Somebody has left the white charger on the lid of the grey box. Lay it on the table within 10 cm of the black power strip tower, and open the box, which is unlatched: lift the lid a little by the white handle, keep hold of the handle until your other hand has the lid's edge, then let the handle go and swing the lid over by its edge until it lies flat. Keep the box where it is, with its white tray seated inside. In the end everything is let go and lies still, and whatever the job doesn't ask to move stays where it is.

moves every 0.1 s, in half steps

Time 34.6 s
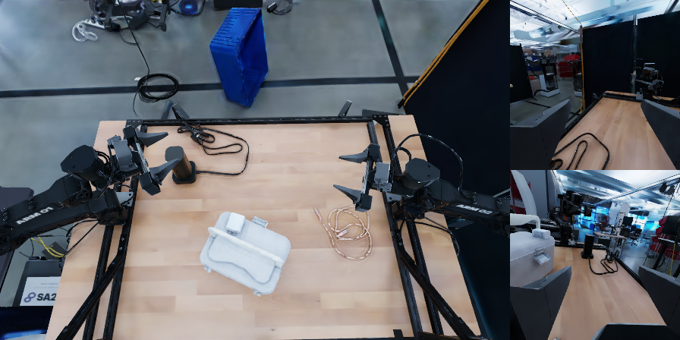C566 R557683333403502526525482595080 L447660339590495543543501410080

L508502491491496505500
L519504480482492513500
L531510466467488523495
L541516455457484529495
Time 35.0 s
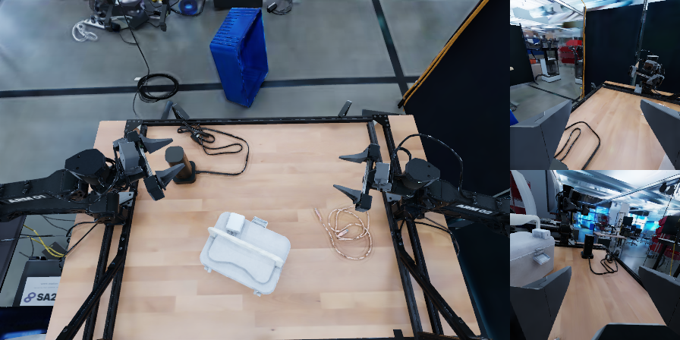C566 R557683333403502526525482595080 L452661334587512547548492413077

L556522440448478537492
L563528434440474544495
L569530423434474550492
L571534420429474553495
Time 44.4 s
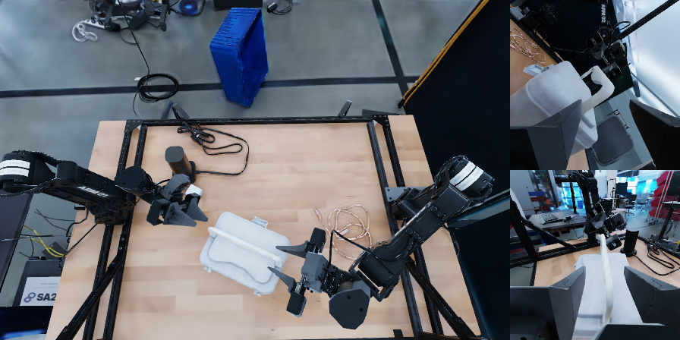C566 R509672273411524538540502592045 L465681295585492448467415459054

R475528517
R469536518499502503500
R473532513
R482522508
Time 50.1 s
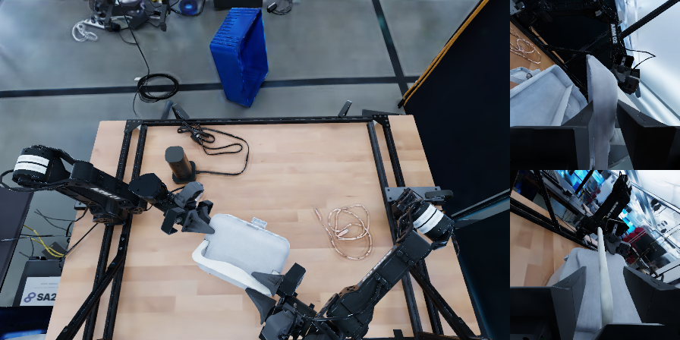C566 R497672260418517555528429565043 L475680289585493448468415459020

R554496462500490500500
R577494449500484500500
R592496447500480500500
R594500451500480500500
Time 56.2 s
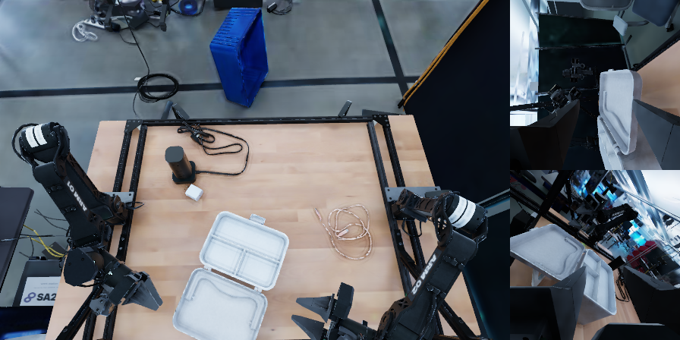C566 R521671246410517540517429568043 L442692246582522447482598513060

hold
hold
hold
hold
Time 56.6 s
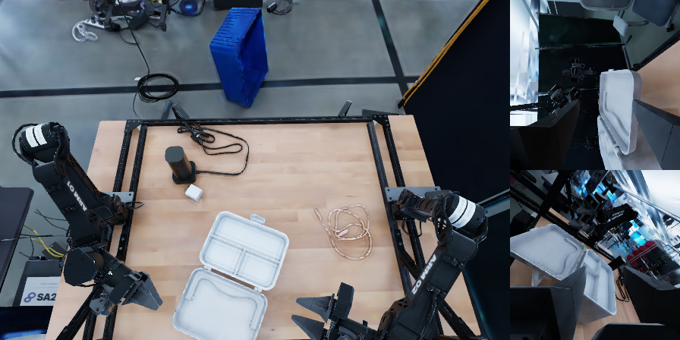C566 R521671246410517540517429568043 L442691246582522447482598513060

hold
hold
hold
hold
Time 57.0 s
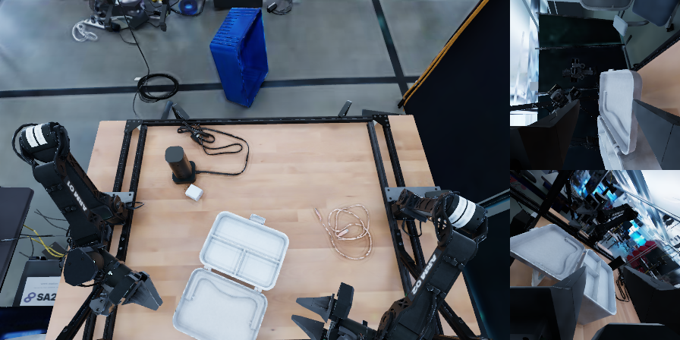C566 R521671246410517540517429568043 L442691246582522447482598513060

hold
hold
hold
hold
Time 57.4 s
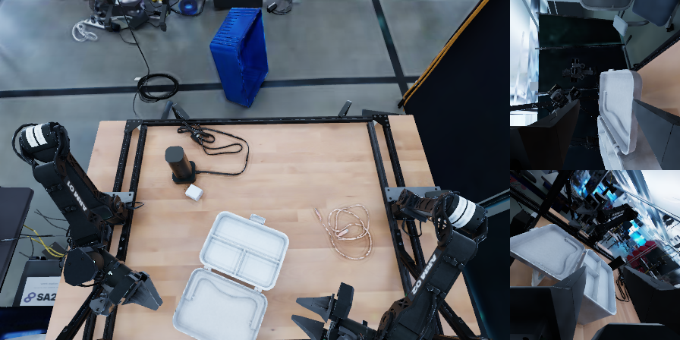C566 R521671246410517540517429568043 L442691246582522447482598513060

done
